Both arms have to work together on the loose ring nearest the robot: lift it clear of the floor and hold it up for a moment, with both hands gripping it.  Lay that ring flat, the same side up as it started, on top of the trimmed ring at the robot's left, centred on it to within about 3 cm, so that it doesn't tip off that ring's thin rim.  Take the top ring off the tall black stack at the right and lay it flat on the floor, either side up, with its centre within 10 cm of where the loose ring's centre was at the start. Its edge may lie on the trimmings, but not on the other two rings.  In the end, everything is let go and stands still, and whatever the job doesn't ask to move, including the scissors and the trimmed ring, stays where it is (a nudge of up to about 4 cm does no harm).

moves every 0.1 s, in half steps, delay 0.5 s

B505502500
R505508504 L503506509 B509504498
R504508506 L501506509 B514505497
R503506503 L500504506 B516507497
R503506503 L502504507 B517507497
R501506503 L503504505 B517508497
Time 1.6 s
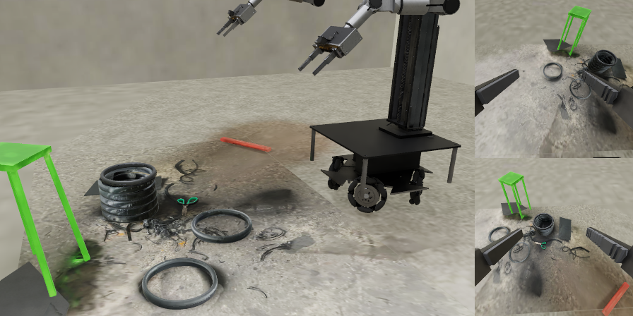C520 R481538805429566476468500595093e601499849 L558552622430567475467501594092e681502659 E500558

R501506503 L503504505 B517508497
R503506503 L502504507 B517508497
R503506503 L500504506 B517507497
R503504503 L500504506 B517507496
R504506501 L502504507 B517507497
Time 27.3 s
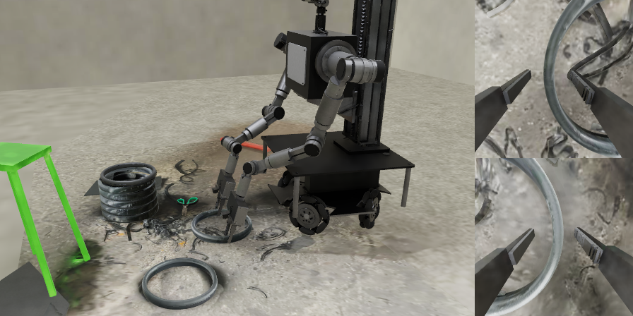C520 R478730717472596494479500598058e547624766 L491730659473596494479500598058e571623640 E500558

R500500502500500500460 L500502500500500500460
R500500500500500500460 L500500500500500500460
R500502498500500500466 L500500500500500500465
R500502500500500500479 L500502500500500500479
R500500500500500500484 L500502500500500500483
R500500500500500500484 L500500500500500500483
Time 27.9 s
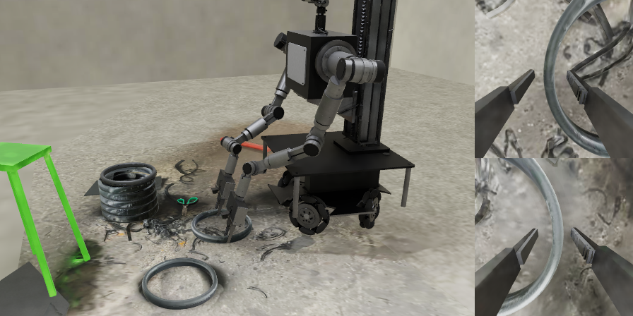C520 R478730717472596494479500598041e547624765 L491730659473596494479500598041e571623640 E500558

R500502500498500500484 L498500502500500500483
R500488500 L500486502
R500472498 L500472500
R500456500 L500458500
R500444500 L502446500
R502436500 L504436499
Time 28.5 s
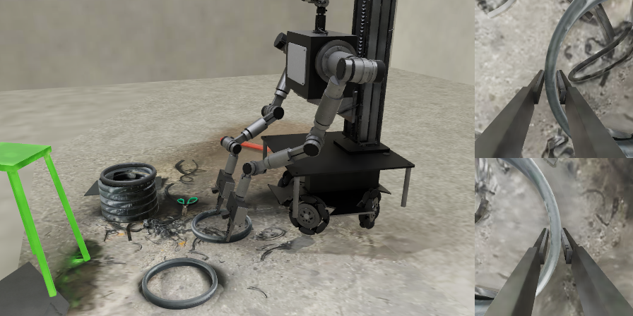C520 R478730718472596494478500598017e547624766 L491730658473596494479500598018e571623640 E500558

R500430500 L504432499
R500432500 L504436501
R500440498 L502442500e509504498
R500450500 L502450500e502504492
R500456500 L502456500
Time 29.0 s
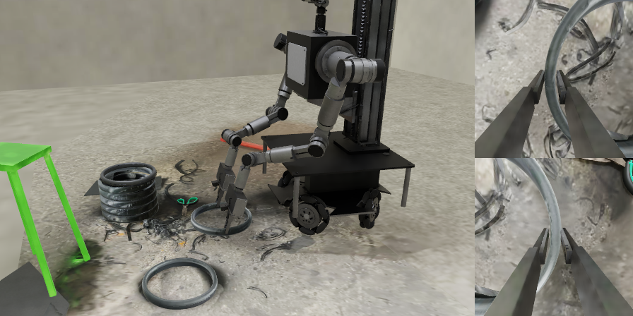C520 R478720718472596493478501598017e552625766 L490719658472596494479500598017e575624641 E500558

R500476500 L500478500
R500494500 L500496500
hold
hold
hold
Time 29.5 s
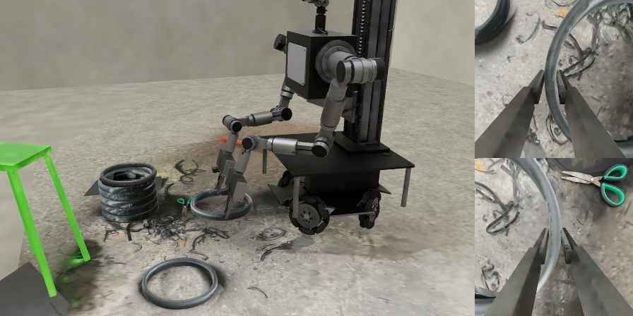C520 R479704718473596493478501598017e556625766 L490703658472596494478500598017e579625643 E500558

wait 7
B504504502
B507508504
B510512505
B512514506
B512515506
B512515506
B512515506
B512514506
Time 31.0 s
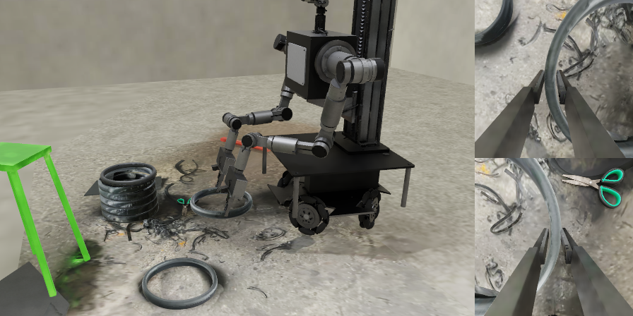C520 R478702717473596493478501598017e556625764 L489701657472596494478500598017e579625642 E500558

B512514506
B512514506
B512514506
B512515506
B512515506
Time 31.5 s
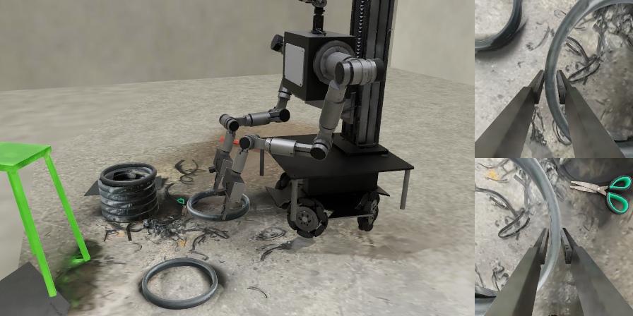C520 R475702710473596493477501597017e553625758 L487701650472596493477500597017e576625636 E500558

B512515506
B512515506
B512514506
B512514506
B512514506
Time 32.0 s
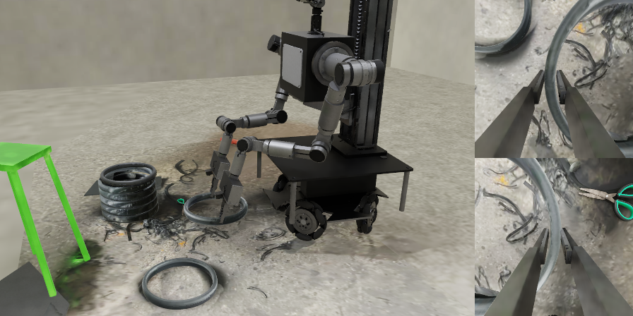C520 R472702703473596493476501597017e549625752 L485701643472596493476500597017e575625630 E500558

B512514506
B512515506
B512515506
B512515506
B512514506
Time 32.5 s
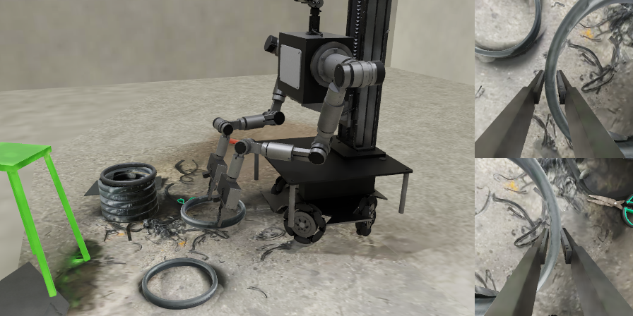C520 R470702695473596492474501597017e545625746 L483701636472596493474500597017e573625624 E500558

B512514506
B512514506
B512514506
B512515506
B512515506
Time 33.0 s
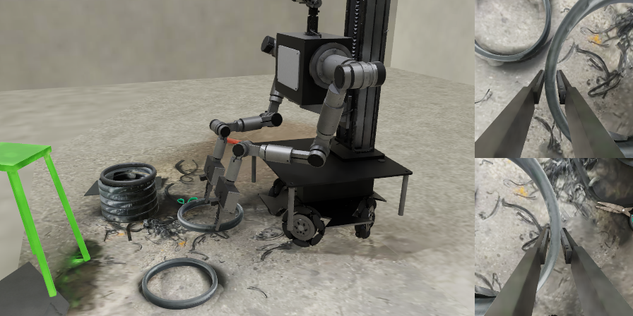C520 R467702688473596492473501596017e542625739 L481701629472596492473500596017e571625618 E500558

B512515506
B512515507
B512514506
B512514506
B512514506
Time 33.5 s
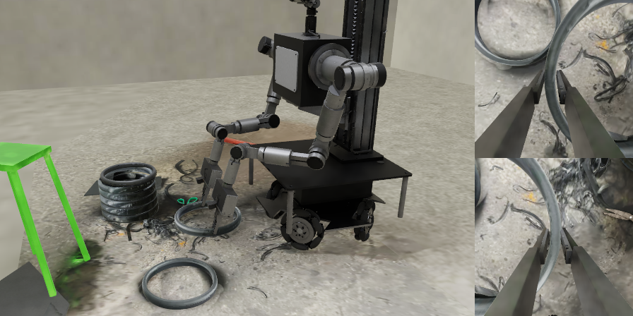C520 R464702680473596491472501596017e539625733 L480701621473596492472500596017e570625613 E500558

B512514506
B512515506
B512515506
B512515506
B512514506
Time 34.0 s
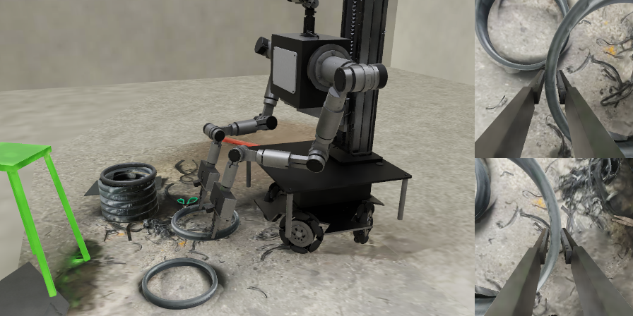C520 R462702673474596491470501595017e535625726 L478701614473596491470500595017e568625607 E500558

B512514506
B512514506
B512514506
B512514506
B512515506
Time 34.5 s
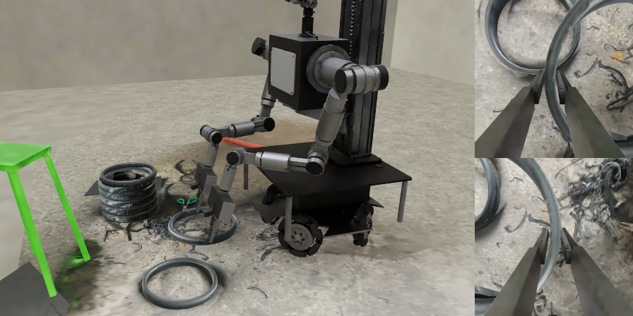C520 R460702665474596491469501595017e532625720 L477701607473596491469500595017e567625600 E500558

B512515506
B512515506
B512514506
B512514506
B512514506
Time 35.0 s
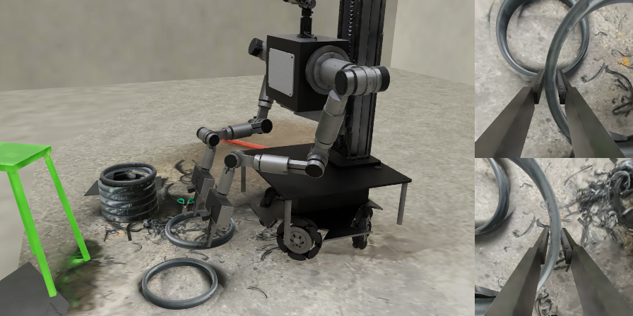C520 R457702658474596490467501594017e529625713 L475701599473596490467500594017e566625595 E500558

B512514506
B512515506
B512515507
B512515507
B512514506
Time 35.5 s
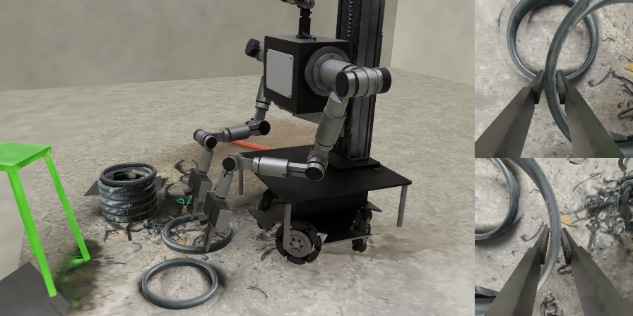C520 R455702650474596490466501594017e526625707 L474701592473596490466500594017e565625589 E500558

B512514506
B512514506
B512514506
B512514506
B512514506
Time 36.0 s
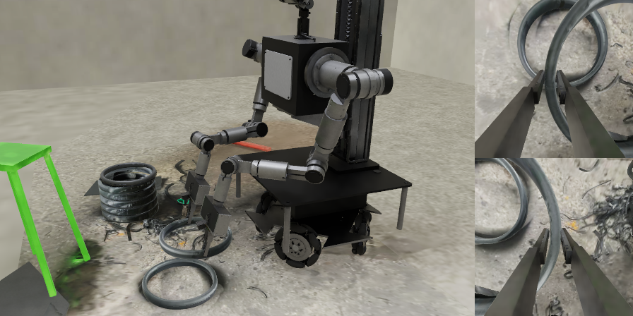C520 R453702642474596489464501593017e523625700 L473701584473596490464500593017e564625582 E500558

B512514506
B512515506
B512515506
B512515506
B512514506
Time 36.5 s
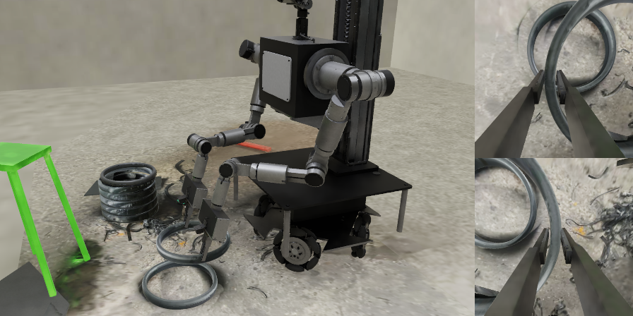C520 R452702634474596489463501593017e521625693 L472701577473596489463500593017e563625576 E500558

B512514506
B512514506
B512514506
B512515506
B512515506
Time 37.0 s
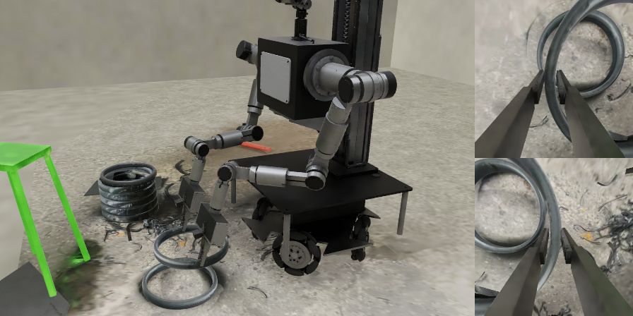C520 R450702626474596489461501592017e518625687 L471701569474596489461500592017e562625570 E500558

B512515506
B512514506
B512514506
B512514506
B512514506
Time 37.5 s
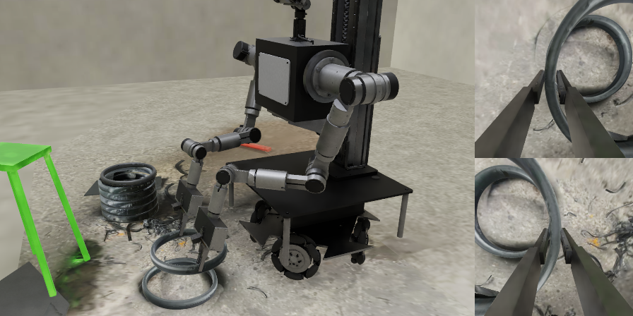C520 R448702619475596488460501592017e516625680 L471701562474596488460500592017e561625564 E500558

B509510504
B506507503
hold
hold
hold
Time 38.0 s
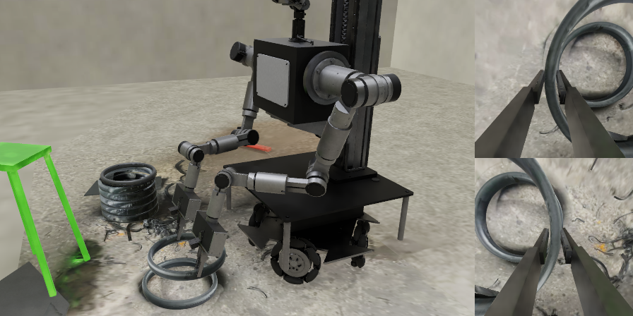C520 R447702611475596488459501591017e513625673 L470701554474596488459500591017e561625558 E500558

hold
hold
R488516508 L489516510
R475532517 L477530518
R470546522 L470544522
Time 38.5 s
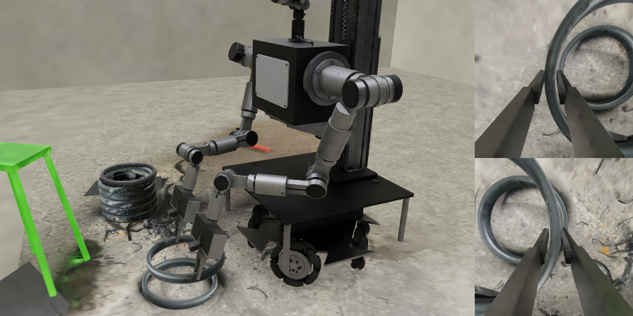C520 R446702607475596488458501591017e512625670 L470701551474596488458500591017e560624555 E500558

R470556522 L469554521
R480554515 L479552512
R489548506 L489546506
R495538502 L495536502e479496479
R497528501 L497526501e485498480
R498522499 L499520502
R498518499 L500518500
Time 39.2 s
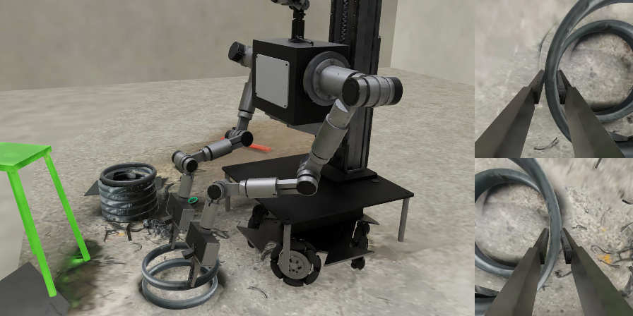C520 R441713611475596488458500591017e507626672 L464712555474596487458500591017e553622554 E500558

R500510500 L498512499
L499504502
hold
hold
hold
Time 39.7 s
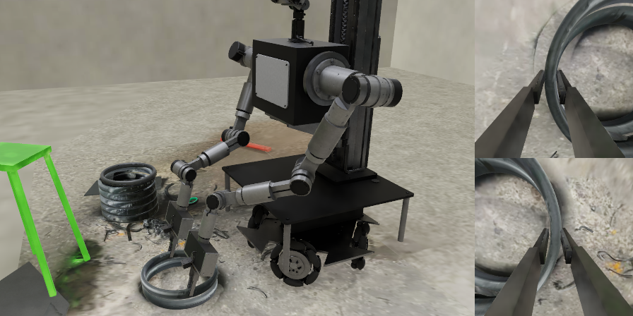C520 R440721612475596488458501591017e504626673 L463720556474596487458501591017e548620551 E500558

R500500500500500500528 L500500500500500500528
R500500500500500500528 L500500500500500500528
R500500500502500501523 L500502500500498500522
R500502500502500501509 L498500499500498500509
hold
hold
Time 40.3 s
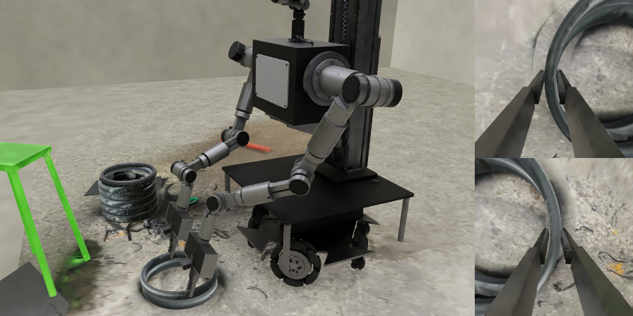C520 R439721612475596488458501591019e504626672 L463721556474596488459501591019e548620551 E500558

hold
R507486503 L504486502
R511470505 L509470504
R513452506 L515454507
R517442510 L518442508
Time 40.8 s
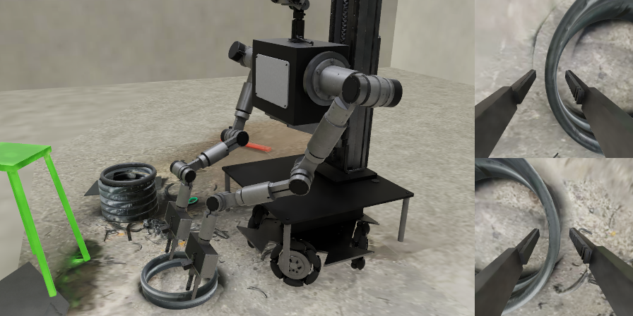C520 R438721612474596488460500592044e504626672 L464721556475596487459501591043e548620551 E500558

R520434509 L522434510
R522428510 L524430511
R520434509 L522436510e523510504
R518442508 L518442508e514508498
R511470505 L510470502
R504494502 L504494502
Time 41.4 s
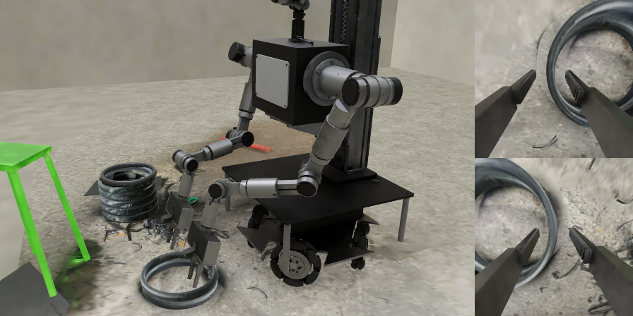C520 R440709614473596488460500592044e509627674 L466709557474596487459501591043e554623554 E500558

hold
hold
hold
hold
R490486522501498498500
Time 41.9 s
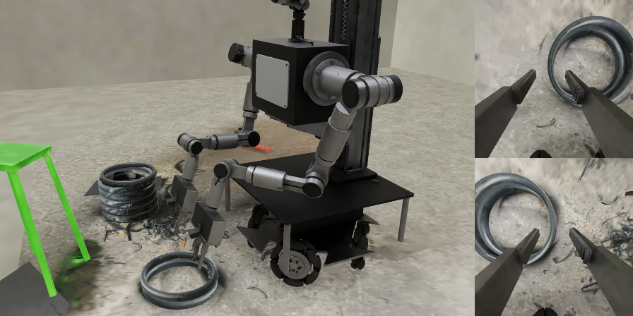C520 R444695615473595488460500592044e514627674 L469695559474596488458501591043e559624556 E500558

R478472543
R465460563502500496500
R457452575
R450446587502500496500
R448446597502500495500
R442448599502500495500
R441450601502500495500
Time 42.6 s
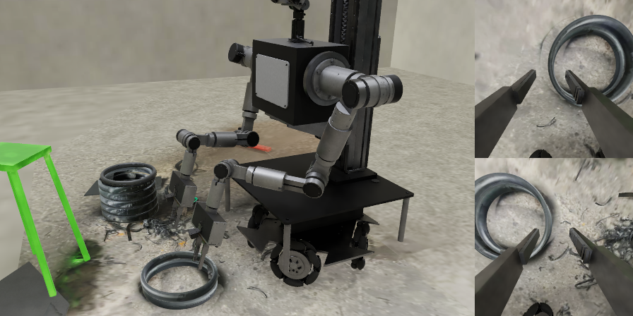C520 R442692621475596488458500591044e512627677 L470695559474596488458501591043e559624556 E500558

R441454603502500495500
R441458603502500495500
R440462604502500495500
R439466606502500496500
R438472608502500496500
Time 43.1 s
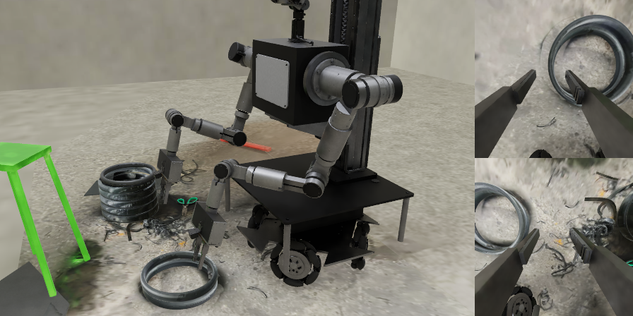C520 R429678645480598490457500590044e500629685 L470695559474596488458501591043e559624556 E500558

R440476609504498495500
R442480605504498495500
R443486602
R448492591
R454496582
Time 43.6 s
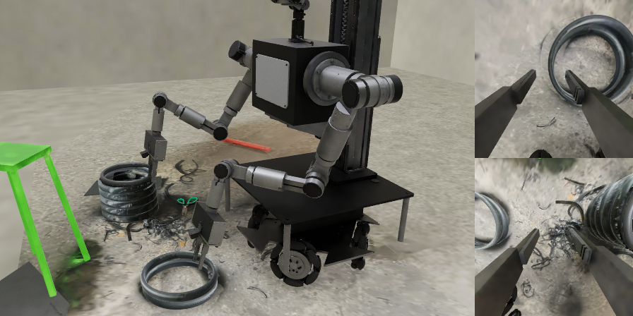C520 R413668673485598492457500590044e482626697 L470695559474596488458501591043e559624556 E500558

R460498570
R464498561
R481500533
R496500509
hold
